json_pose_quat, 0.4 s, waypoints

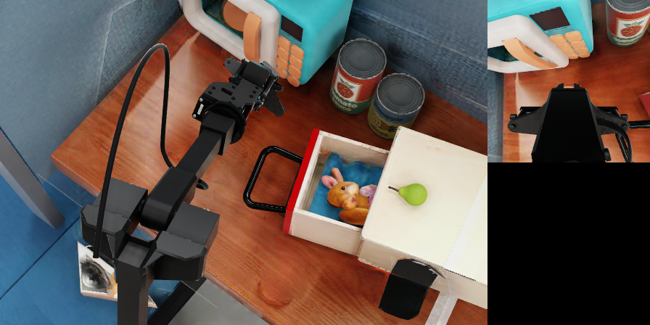R 412 156 113, 53 26 -81, -2 -95 -32, 9. Camera 28 -131 915, 32 26 -91, 63 -77 0
{"arm": {"position": [0.412, 0.156, 0.113], "rotation": [0.151, -0.950, 0.054, -0.269], "gripper": 0.009}}

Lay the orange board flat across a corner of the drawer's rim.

{"arm": {"position": [0.381, 0.130, 0.125], "rotation": [0.229, -0.883, 0.248, -0.325], "gripper": 0.000}}
